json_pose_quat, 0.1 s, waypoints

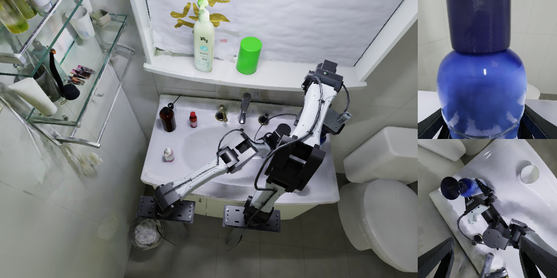R 301 -327 341, 9 -33 -94, -82 51 -25, 71. L 369 -445 96, 6 -100 -2, -100 -6 6, 63. Camera -174 -3 1031, 48 3 -88, 10 -100 2
{"right": {"position": [0.301, -0.327, 0.341], "rotation": [0.039, 0.465, -0.868, 0.167], "gripper": 0.071}, "left": {"position": [0.369, -0.445, 0.096], "rotation": [0.494, 0.533, -0.473, 0.498], "gripper": 0.063}}

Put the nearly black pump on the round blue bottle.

{"right": {"position": [0.315, -0.324, 0.321], "rotation": [0.028, 0.465, -0.873, 0.141]}, "left": {"position": [0.368, -0.483, 0.108], "rotation": [0.430, 0.568, -0.455, 0.534], "gripper": 0.022}}
